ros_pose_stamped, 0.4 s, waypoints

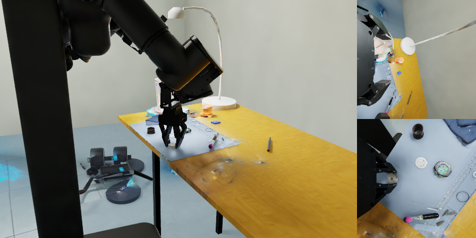R 245 -71 17, 0 0 -100, 68 -73 0, 31. L 356 237 246, 80 -9 -60, -13 -99 -2, 107. Camera -104 -1106 490, 32 89 -33, 94 -34 0
right_pose: {position: {x: 0.2454, y: -0.0714, z: 0.0166}, orientation: {x: -0.930, y: -0.367, z: -0.001, w: 0.002}}
right_gripper: {position: 0.0313}
left_pose: {position: {x: 0.3564, y: 0.2365, z: 0.2456}, orientation: {x: 0.891, y: -0.065, z: 0.449, w: 0.020}}
left_gripper: {position: 0.1074}

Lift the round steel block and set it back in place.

right_pose: {position: {x: 0.2322, y: -0.0846, z: 0.0732}, orientation: {x: -0.930, y: -0.367, z: -0.001, w: 0.002}}
right_gripper: {position: 0.0201}
